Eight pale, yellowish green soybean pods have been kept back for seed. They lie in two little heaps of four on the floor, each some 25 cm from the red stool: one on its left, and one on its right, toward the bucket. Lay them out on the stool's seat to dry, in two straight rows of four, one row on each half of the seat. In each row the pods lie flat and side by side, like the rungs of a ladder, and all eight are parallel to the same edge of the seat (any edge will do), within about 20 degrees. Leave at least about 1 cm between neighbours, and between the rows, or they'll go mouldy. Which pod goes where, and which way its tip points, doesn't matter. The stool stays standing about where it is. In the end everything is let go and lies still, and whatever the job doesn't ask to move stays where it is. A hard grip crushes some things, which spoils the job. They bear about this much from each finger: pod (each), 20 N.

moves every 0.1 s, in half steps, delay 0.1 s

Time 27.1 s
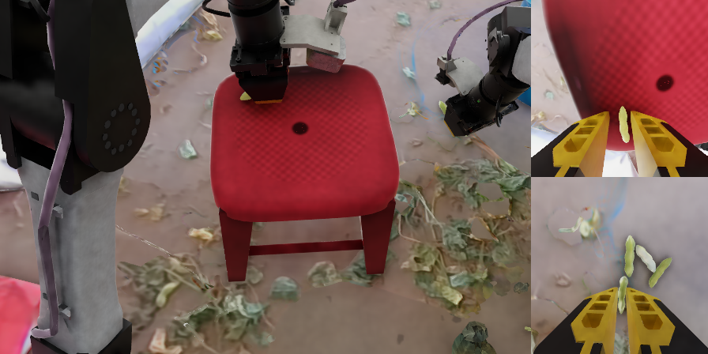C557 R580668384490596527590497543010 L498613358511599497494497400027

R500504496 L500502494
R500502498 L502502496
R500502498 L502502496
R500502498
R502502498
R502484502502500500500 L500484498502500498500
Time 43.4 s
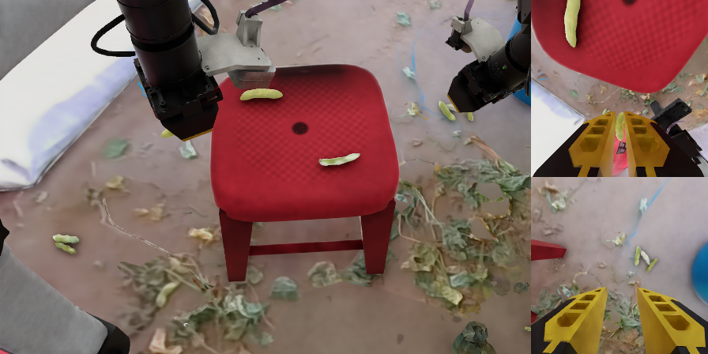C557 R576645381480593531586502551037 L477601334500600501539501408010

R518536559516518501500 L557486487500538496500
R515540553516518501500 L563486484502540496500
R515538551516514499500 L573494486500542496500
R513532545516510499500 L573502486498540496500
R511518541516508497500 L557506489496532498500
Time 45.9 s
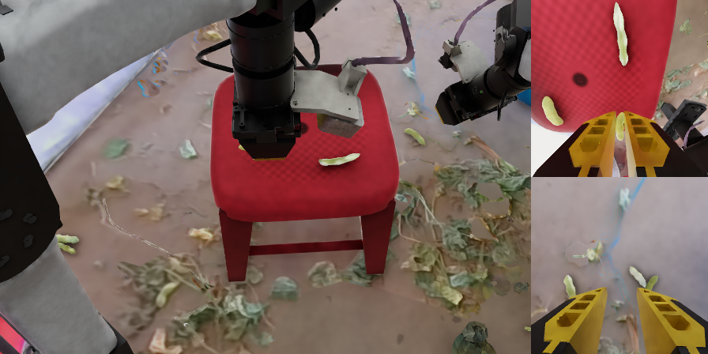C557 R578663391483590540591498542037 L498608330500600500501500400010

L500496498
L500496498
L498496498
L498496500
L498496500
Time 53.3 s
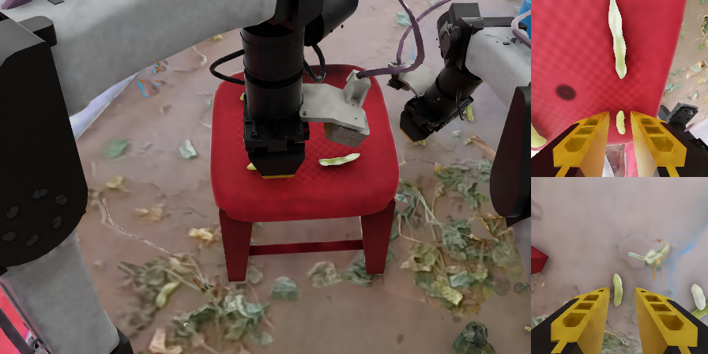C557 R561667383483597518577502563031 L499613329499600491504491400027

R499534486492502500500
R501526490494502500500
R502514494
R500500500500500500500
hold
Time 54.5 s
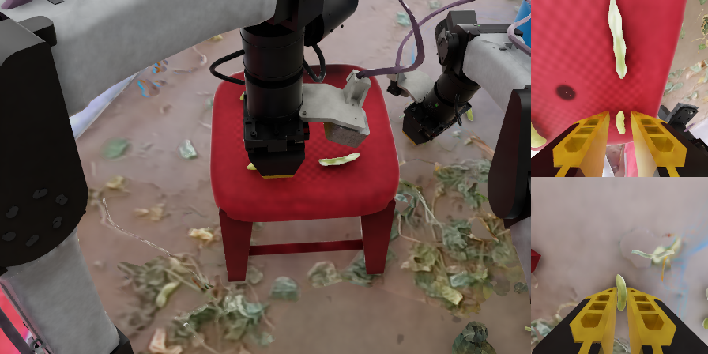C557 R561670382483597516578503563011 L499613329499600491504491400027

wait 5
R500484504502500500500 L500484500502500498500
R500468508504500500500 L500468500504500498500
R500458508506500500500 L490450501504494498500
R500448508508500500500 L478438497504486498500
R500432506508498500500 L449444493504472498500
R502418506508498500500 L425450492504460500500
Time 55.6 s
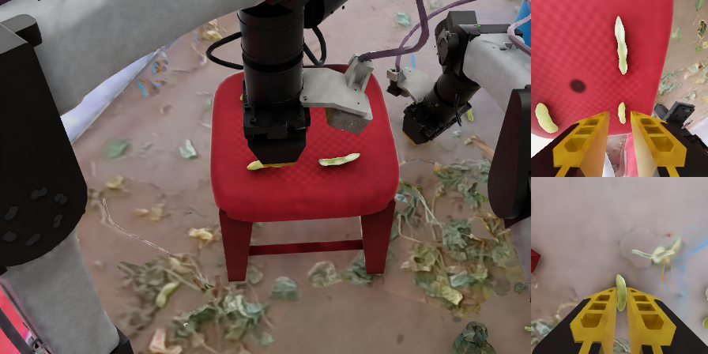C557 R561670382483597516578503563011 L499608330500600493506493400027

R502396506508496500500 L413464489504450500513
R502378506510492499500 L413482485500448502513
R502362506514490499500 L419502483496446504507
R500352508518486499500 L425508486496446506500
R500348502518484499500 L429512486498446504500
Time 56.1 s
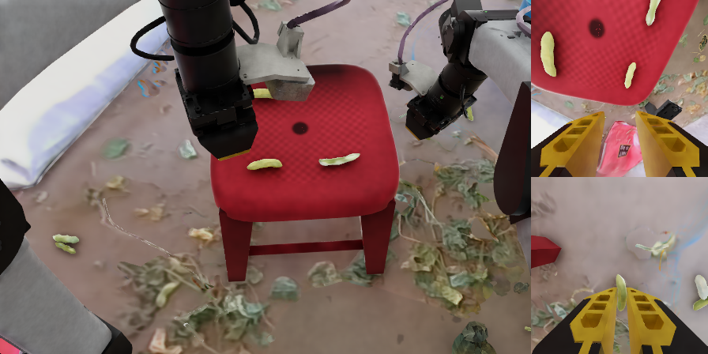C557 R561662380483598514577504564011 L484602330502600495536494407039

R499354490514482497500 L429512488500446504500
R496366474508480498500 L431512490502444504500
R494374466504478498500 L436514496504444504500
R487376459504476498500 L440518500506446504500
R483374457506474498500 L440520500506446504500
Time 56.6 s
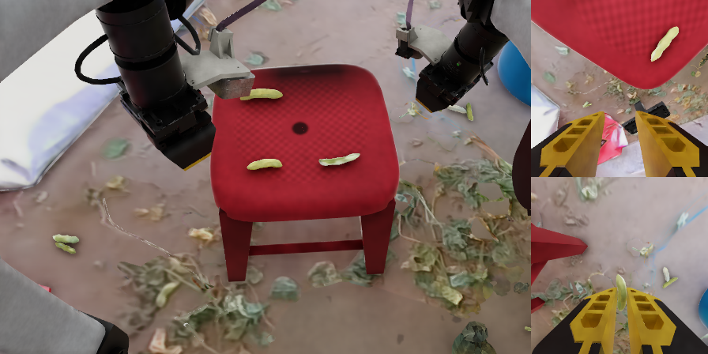C557 R560644378482597517571501571011 L471605328502600492565492425039

R480370459508474498500 L442520501508444504500
R475374457508472498500 L442520501508444504500
R469388454506472500500 L444520501508444504500
R463398452502472500500 L444522501508444506500
R459400448504470500500 L444524501508446506500
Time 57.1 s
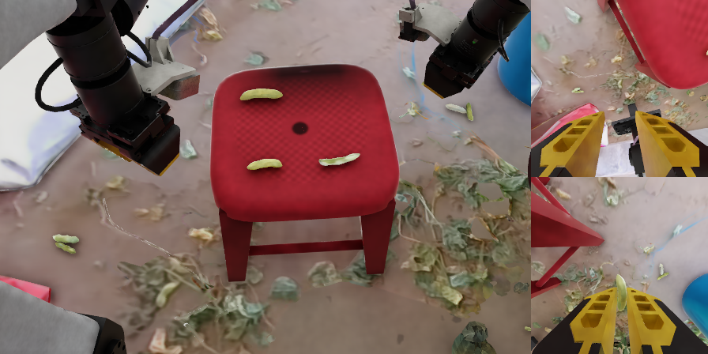C557 R558629372481597516561499579011 L459609327503600493587493451039

R459400446506470500500 L444524501508446506500
R457398449506470500500 L444526503506444506500
R457402449504470500500 L444526503506444508500
R459412450506472500500 L446528501506444508500
R459420450508472500500 L446530501506444508500
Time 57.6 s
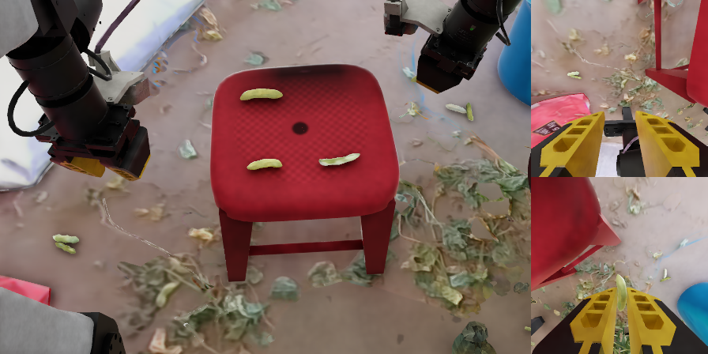C557 R551619365479597511549500587011 L449614327505600494599494484039

R457418447510470501500 L444530501506444508500
R453416445512470501500 L444530501508444508500
R449420445510468501500 L444534501507446510500
R444426443510466501500 L444536501507446510500
R445434445510466501500 L442538501507446510500
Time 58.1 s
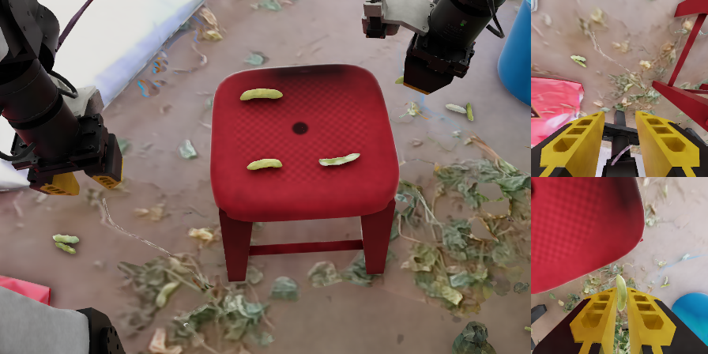C557 R543611358478597509534499594011 L440619326505600495598496518039

R448440443510468501500 L440542502505444510500
R451442445510470501500 L440548500503444510500
R451444449510470503500 L442552501501444510500
R447448451510470503500 L442558500501444510500
R445454451508468504500 L440562500501444510500
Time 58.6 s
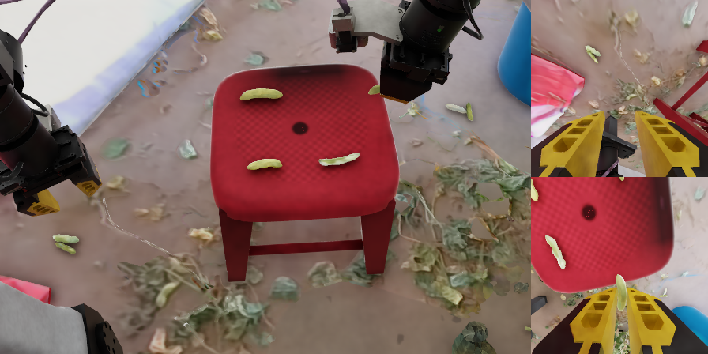C557 R532606350476597507517498598011 L430627326505600498587497550039

R447462451506470502500 L440568500503444510500
R449466453506472502500 L440572500503442510500
R457474456502476502500 L442580500503444510500
R464478462502480502500 L446586501503446512500
R476476469504486502500 L456570503503460512500
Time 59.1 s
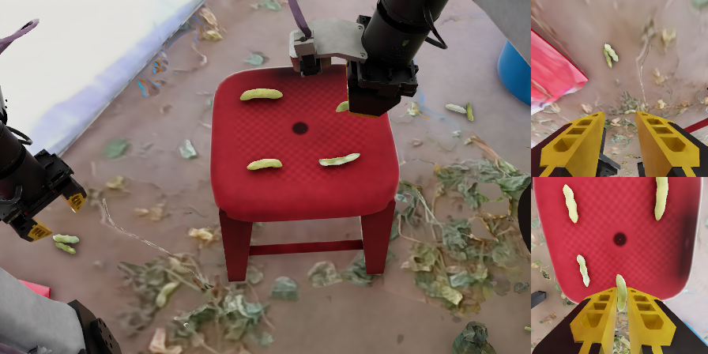C557 R522606344476597502502498600011 L421639324505600498565498576039

R484482473504490502500 L464572504503464512500
R489482479504492502500 L466570504503468512500
R491476485508492504500 L470574500501470512500
R491468491510492503500 L474556496501476510500
R493470488510494503500 L478546499503484512500
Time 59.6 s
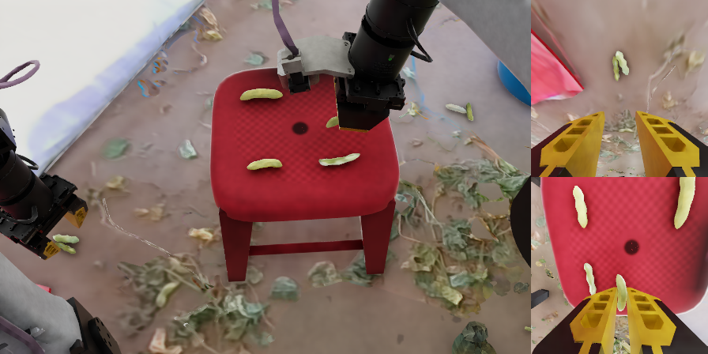C557 R519610341476597498499501600011 L417653325505600498549499587039

R493468490510494503500 L480538499503490512500
R495470488510494503500 L484540495501492510500
R495468490510494503500 L487538491498494508500
R495468490510494503500 L487530489498494508500
R495466490510494503500 L487526489498496508500
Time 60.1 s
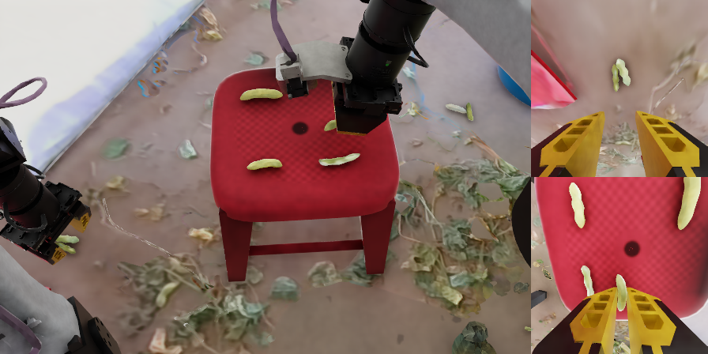C557 R519611341476597499498501600011 L416659326503600501545498589039

R495466488508494504500 L489526487496496506500
R495466488508494504500 L489528487496496506500
R495466488508494504500 L491524485496496506500
R495468488508494504500 L491520485496496506500
R495470488508494504500 L491520485496496506500
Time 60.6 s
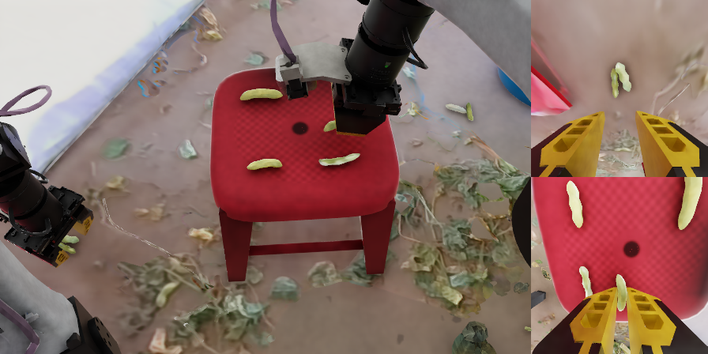C557 R519612341476597499498501600011 L415662326503600501545498590039

R495468488508494504500 L493518484496496506500
R495464488510494503500 L493514482496496506500
R495462488510494503500 L493510482496496506500
R495462488510494503500 L493510482494496506500
R495460490510494503500 L493510482494496506500
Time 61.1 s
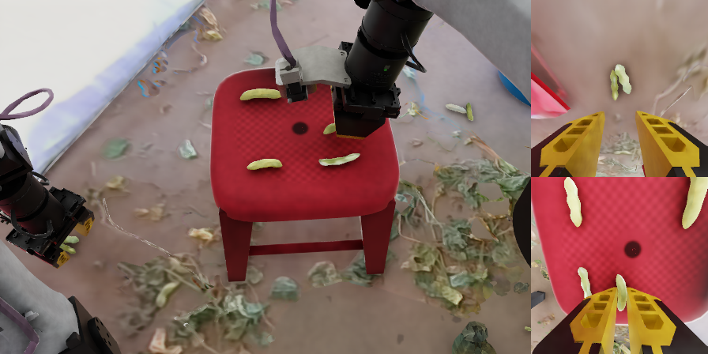C557 R519613341476597499498501600011 L415663327503600502544497590039

R498464492508496504500 L493510482494496506500
R500478494504496502500 L495508484496498504500
R500494496 L495506490
R500506496 L496502496
R500506498
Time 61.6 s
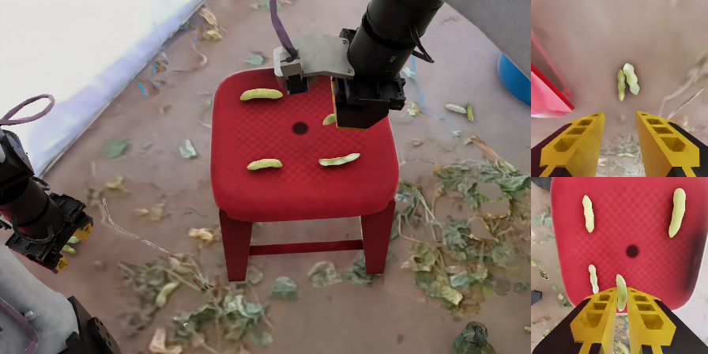C557 R518607340475597503495495600011 L414664324500600500543500590039

R500506498
R500506500
R498506502
R498506502
R498504504
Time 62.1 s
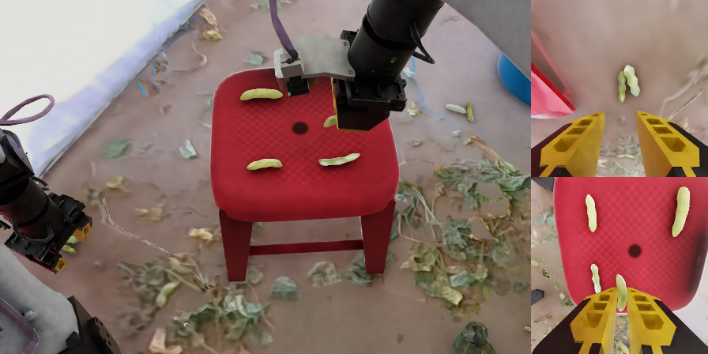C557 R519607339475597502495497600011 L414664324500600500543500590039

R498506504
R498506504
R500508502
R500504500
hold
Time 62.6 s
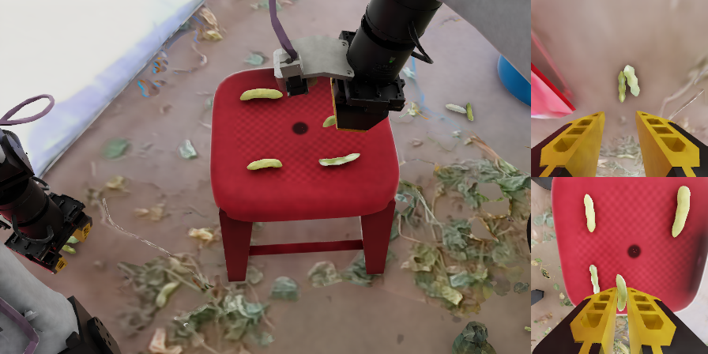C557 R518608340475597502495497600011 L414664324500600500543500590039

hold
hold
R500506500500502500500 L500504500500500500481
R502512502498504498500 L500508502500500500481
R502516502 L498510502500500500489
R502520500494504498500 L496512502
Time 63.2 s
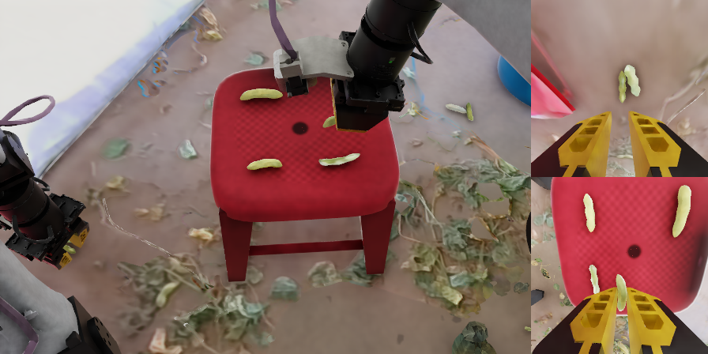C557 R518608340475597501495497600011 L414665324500600499543501590021

R502526500492506496500 L496512504
R502528500492506496500 L494510506
R502524500494506496500 L496512506500500502500
R502518500496506498500 L496514506
R502516500496504498500 L496516506
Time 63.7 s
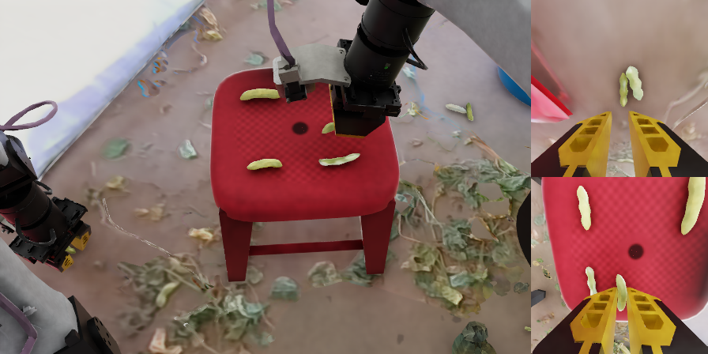C557 R518611340476597499496500600011 L414668324501600498543501590021

R502518500496504498500 L494514508
R502518500496504498500 L489508511502500506500
R502516500496504498500 L485504513505500510500
R502514498 L479500515505500512500
R502512500 L477500515505500514500
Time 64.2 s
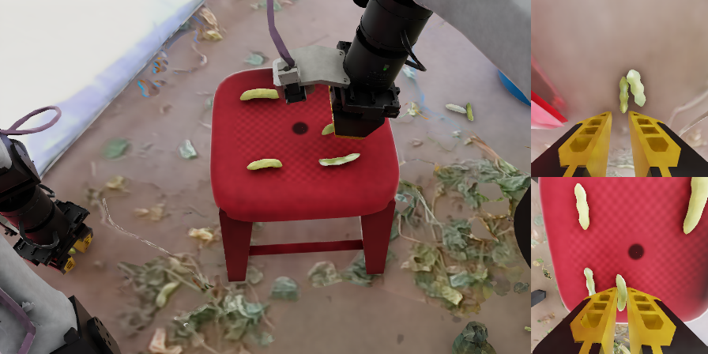C557 R518612340476597498496501600011 L413670324500600499543501590021

R502512498 L477500513503500514500
R502512500 L477502513503500514500
R502510498 L483502511503500512500
R502508498 L487500509502500508500
R502506500 L488500507502500506500
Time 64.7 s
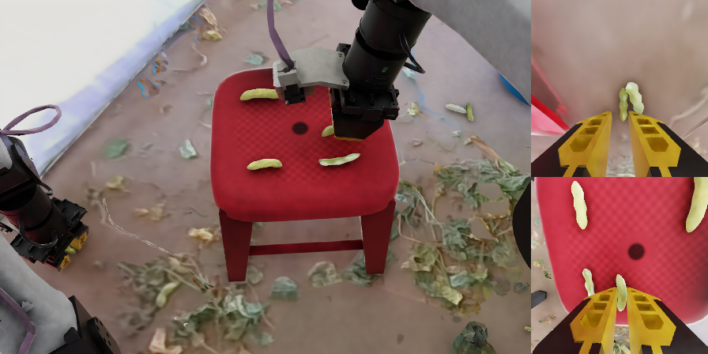C557 R518613340476597497497502600010 L411670326495600500543502590021

L489500509502502506500
L491500509502500506500
L491500509502500506500
L490500507502500506500
L490500507502500506500
L492500506
L494500504
R500500500 L500500500500500500500
hold
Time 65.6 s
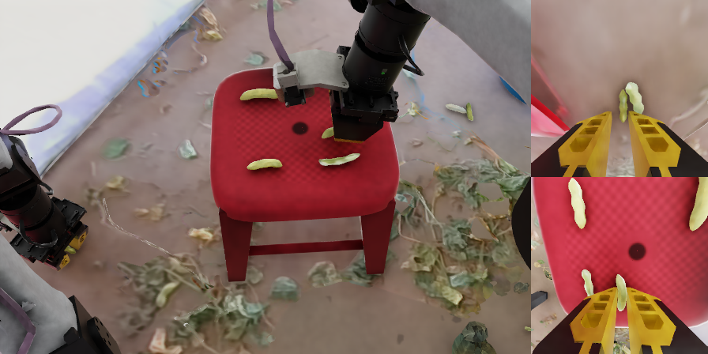C557 R518613340477597497498502600010 L410670326494600500543502590021

hold
hold
R500500500500500500518 L502500500500500500487
R500500500500500500518 L502500500500500498487
R500500500500500500512 L502500500500500498493
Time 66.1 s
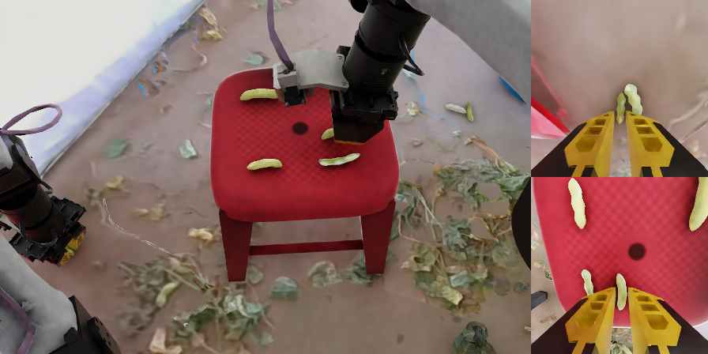C557 R518613340477597497498502600021 L409670327492600502543502590012

L510500493
L510500493
L508500494
L508500494
L508500496
L508500494
L508500496
L508500496
L506500496
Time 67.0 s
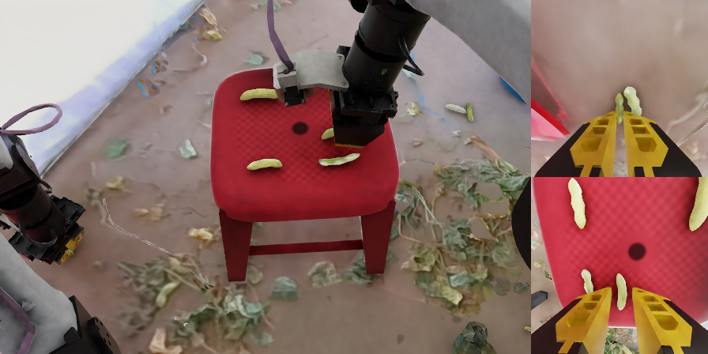C557 R518613340477597497498502600026 L409670327492600501543502590008

L504500498
hold
hold
hold
hold
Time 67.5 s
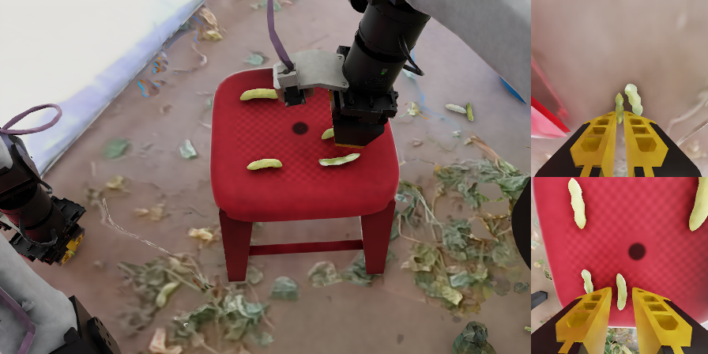C557 R518613340477597497498502600026 L410670326493600501543502590008

R500486500502500500500 L498484504502500502500
R500474500504500502500 L494468508504500504500
R502464500 L496440508504506504500
R502454500 L493416514506512506500
R506446502506502502500 L495398522508524506500
R512446501506502502500 L501394524508534506500
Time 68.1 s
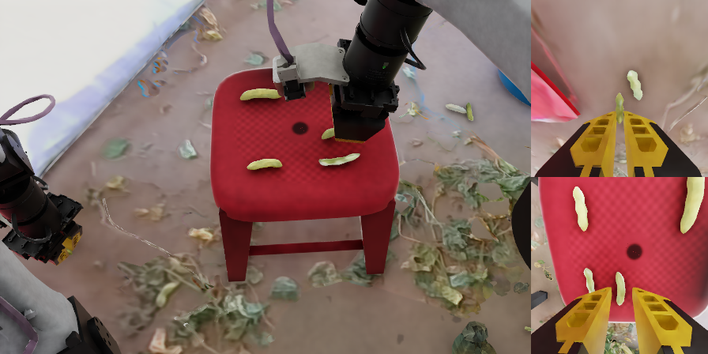C557 R518610340476597499498501600026 L411663325495600499545503589008

R516456497 L507412518504536504500
R524456503506506502514 L519416513502544504500
R535456510508508504514 L527416514502550502500
R551460519510512503508 L533414520504556504500
R560458528512514503500 L534412524506558504500
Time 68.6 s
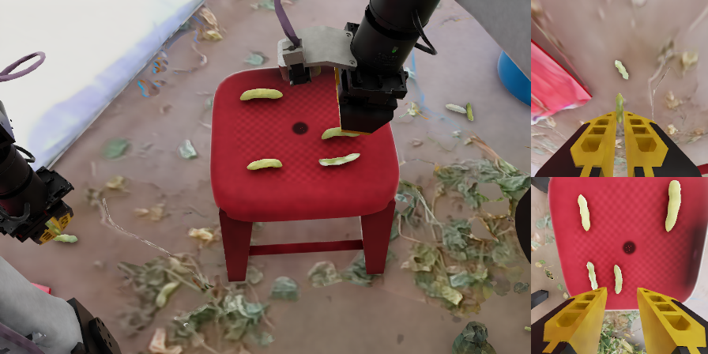C557 R521606342475597501500499600038 L415647326496600500564502577008

R566464534510516503500 L536422524506558504500
R569472540510516503500 L537428522506558504500
R569488544510516503500 L537434522506558504500
R569508544510516503500 L538434524508560504500
R567524550512514503500 L538436528508560504500
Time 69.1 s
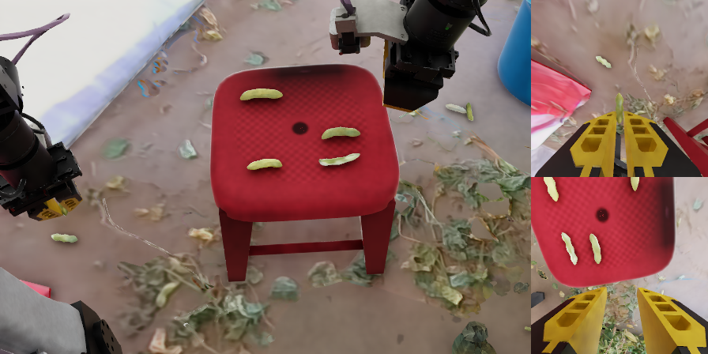C557 R535604348475597508514496599038 L423635328498600500586502550008

R563532552514512503500 L540438528510560503500
R562534556516510503500 L540442530510558503500
R560534561518508503500 L542444528510558501500
R558538565520508501500 L542444530512558501500
R558542565520508501500 L542446530512558501500
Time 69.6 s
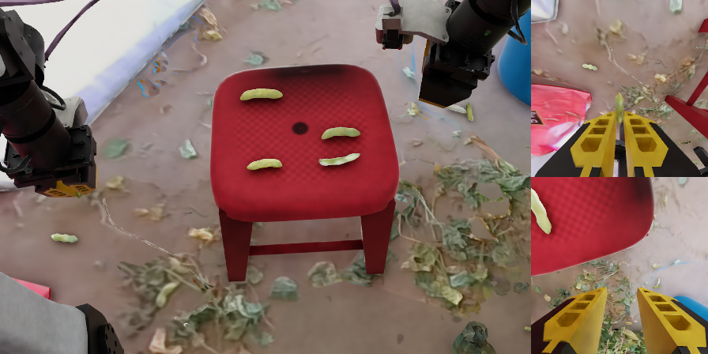C557 R548611357476596516525490596038 L432627330500600499599501517008

R556544565520506501500 L544446529514558501500
R558544565520506501500 L544448529514558501500
R558544565522506501500 L546448531514558501500
R556544565522504501500 L546448531514558499500
R554544567522504501500 L548450531514558499500
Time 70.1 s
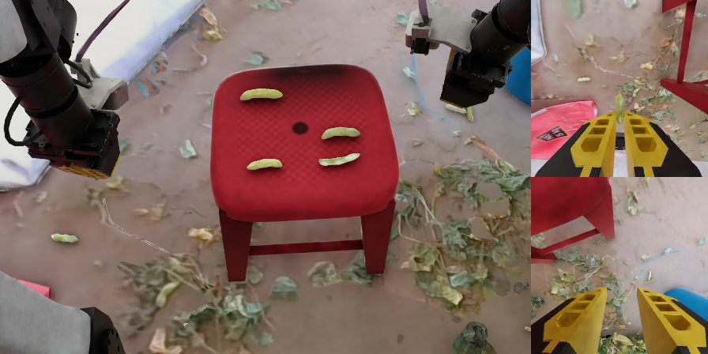C557 R560621366478594525532483593038 L442620333501600499598499481008

R552544569522502501500 L550454531512558499500
R550546569522502499500 L552458529512558499500
R550546567522502499500 L554460531510558497500
R548544569522502499500 L554464531510558497500
R549540573522502499500 L556466533510558497500
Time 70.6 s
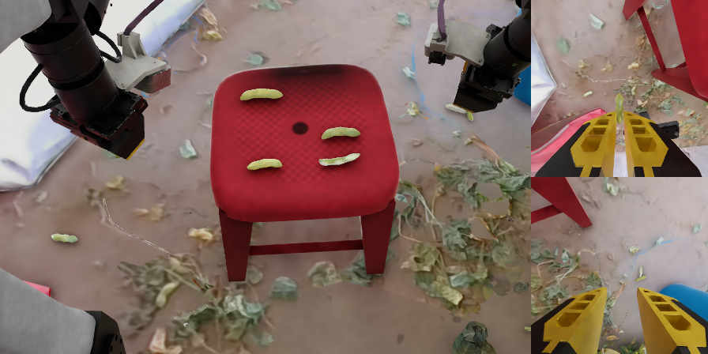C557 R570634375480592532537476590038 L451613336502600500586499448008

R547538575524500499500 L560468530510558497500
R545534579526500496500 L562468530510558495500
R541534576524498497500 L564468532510558495500
R537536576524498497500 L566466532510558495500
R530536570522498497500 L570468532510558495500
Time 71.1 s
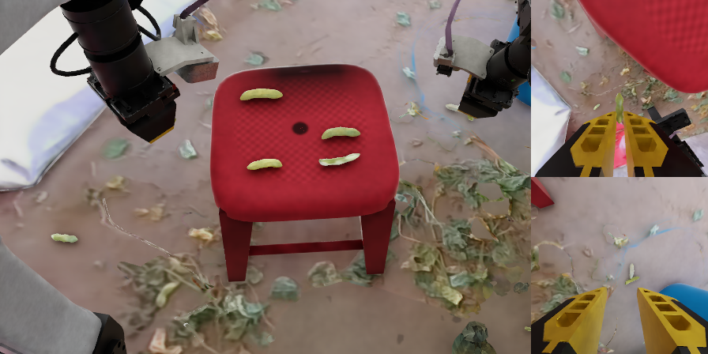C557 R578647385482590539539470587038 L463608339503600500562498422008

R526536563520498499500 L572468532508558494500
R519530553518498499500 L576472531508558494500
R515524547516496499500 L580474533508558494500
R512514539514496499500 L584480531508556494500
R510506535514496499500 L582482529508552494500
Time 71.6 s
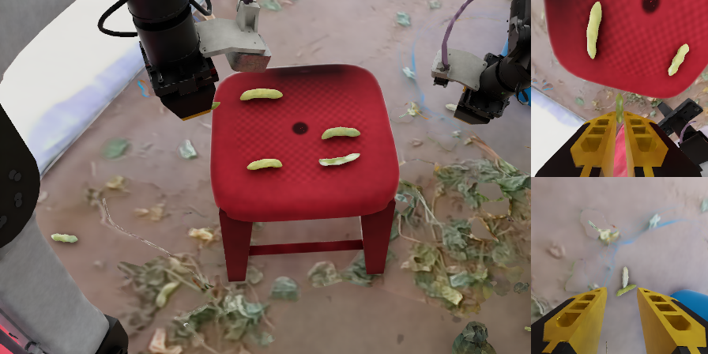C557 R581659392483589542540467586038 L476604343504600498531497405008

R508498530512496499500 L568488526508542494500
R508494526512496499500 L555496523508530494500
R507490524512498499500 L547502521508522494500
R507490522510498499500 L543504521508516494500
R507492520510498499500 L541504522510512493500
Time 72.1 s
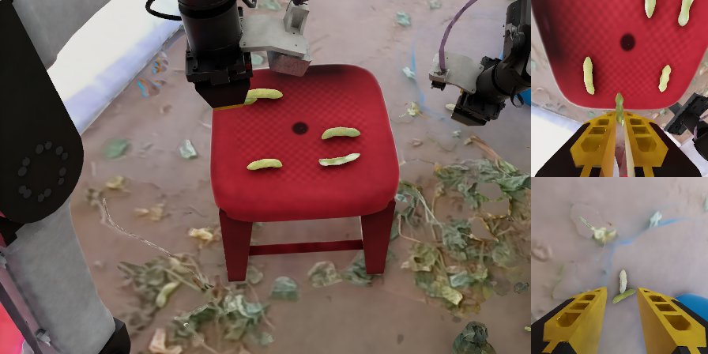C557 R581662394483588544539465585038 L486604345504600496510496401008

R507494518508496500500 L535500522510510493500
R507494518508496500500 L529502522512508493500
R507494518508496500500 L526504525511506491500
R507494516508498500500 L526508525511504491500
R507492516508498500500 L523510523511504491500
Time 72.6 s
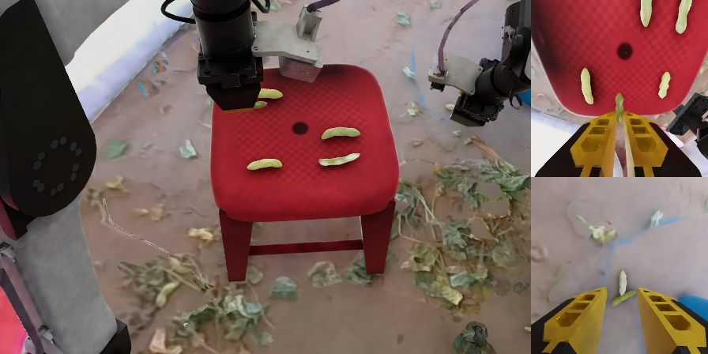C557 R581663394483588544539465585038 L489605345503600496507495400008

R507492516508498500500 L523514519510504493500
R507494516508498500500 L521516517510504493500
R507494516508496500500 L521510517510504493500
R507494516508496500500 L519506519510504493500
R507492516508498500500 L519500519510504493500
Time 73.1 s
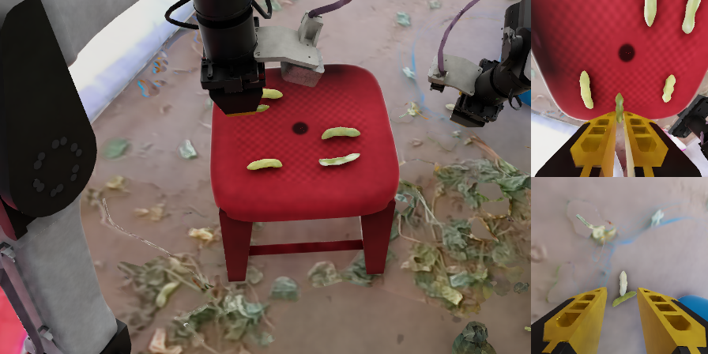C557 R581664394483588544539465585038 L489608346503600496506496400008

R507488518510498499500 L519500519510504493500
R507486518510498499500 L519500519510504493500
R507488516508498500500 L519500519510504493500
R505490510506498500500 L517500515508504494500
R502492508 L513500511506502496500
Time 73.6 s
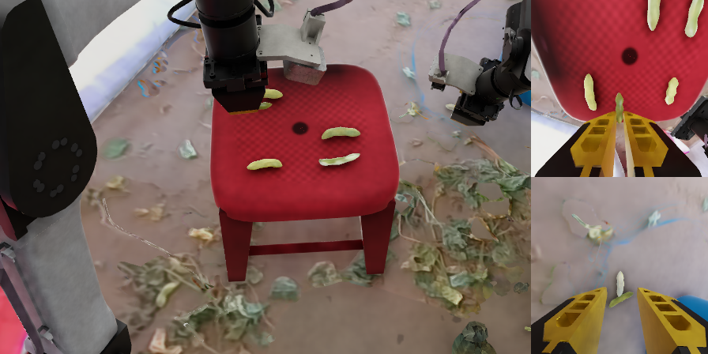C557 R582663396483587546539463584038 L490608347505600498505498400008

L508500506
L504500502
hold
hold
hold
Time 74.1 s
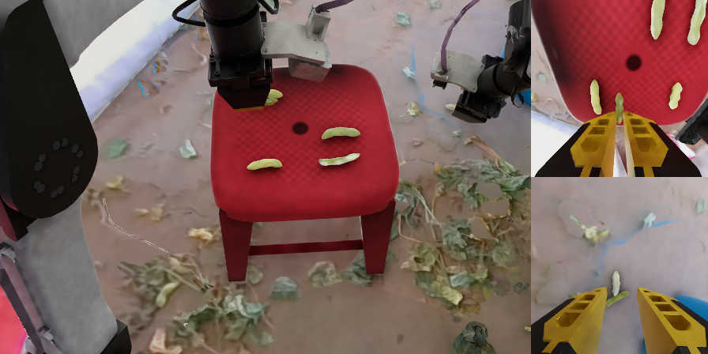C557 R582663396483586547538462584038 L492607348507600501504500400008

hold
R500508498498500500490 L498506498496498502500
R500514498498500500490 L496512498
R500516496498500500493 L496512498
R500518496 L496512496494498502500
R500520496 L496514496494498504500
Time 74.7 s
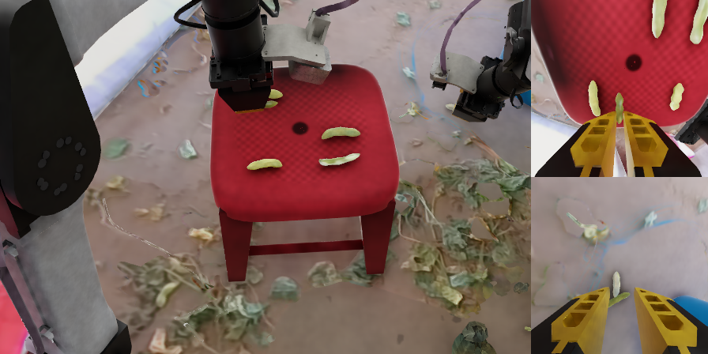C557 R582664397483587547538462584030 L492609348506600499504499400008

R500516498 L496514498494498504500
R500520496 L496514498494498504500
R500524496 L496514496494498504500
R500522496 L496510496494498504500
R500524494 L496510496494498504500
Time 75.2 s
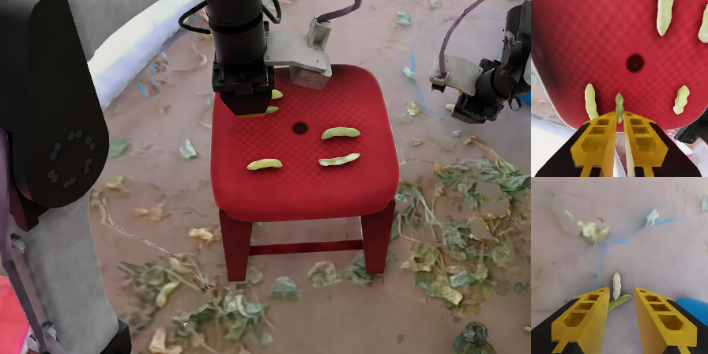C557 R583665397483586548538461584030 L492611348505600496504496400008

R500522494 L496510496494498504500
R500516494 L496510496494498504500
R500512494 L496508496494498504500
R500512494 L496504496
R500512492 L496502494
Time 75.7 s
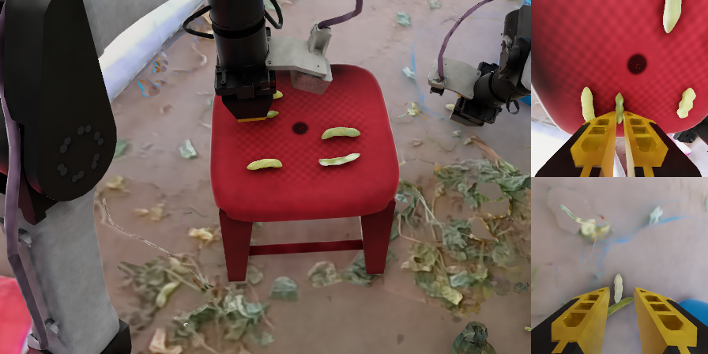C557 R583667397483586548538461584030 L492613348503600494504494400008

R500512492 L496502496
R500514492 L496502496
R500512492 L496502496
R500510494 L496502496
R500506496 L496502496
L496502496
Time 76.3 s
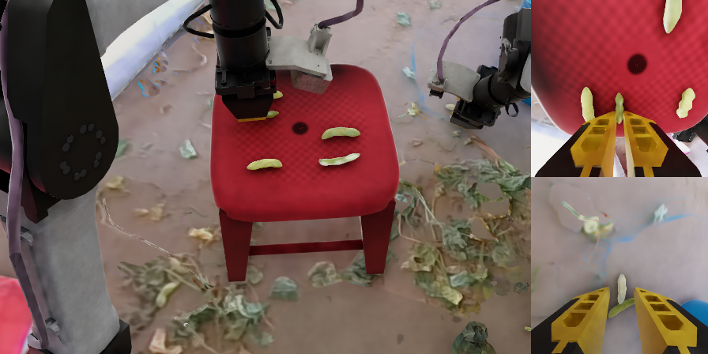C557 R582668396483587547538462584030 L492613348503600494505493400008

L496502496
L496502496
L496502496
R500500500 L500500500500500500500
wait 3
R500504500500500500485 L500500500500500500520
R500508500500500500485 L500500500500500500520
R500506500500500500491 L502498502502500500512
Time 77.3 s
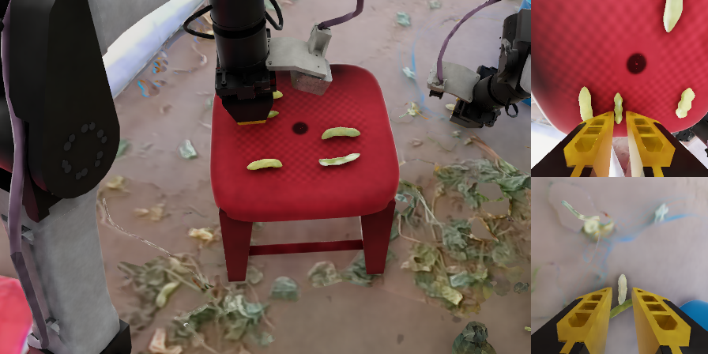C557 R582669396483587547538462584021 L491614347502600492505492400021

R500504502 L502498508
R500504502 L502498508
R500504502 L502498508
R500504502500500500492 L502498508
R500504502500500500492 L502498508
R500502502500500500495 L502498508
L502498508
